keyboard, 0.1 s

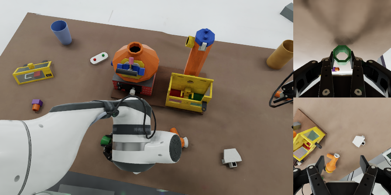R 375 462 193, -23 97 12, 49 22 -85, 75. L -150 729 183, -67 71 23, -34 -2 -94, 36. Camera 763, 1 89 46, 100 -1 0

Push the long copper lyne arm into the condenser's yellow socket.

L> x36
